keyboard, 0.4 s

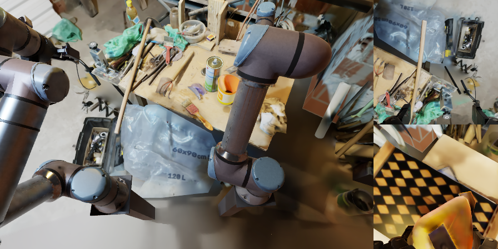R 398 879 866, 23 97 5, 11 2 -99, 80. L -429 536 528, -3 88 47, -100 -1 -6, 88. Camera 962, -2 89 46, 100 2 0

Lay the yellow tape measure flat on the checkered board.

R> x40
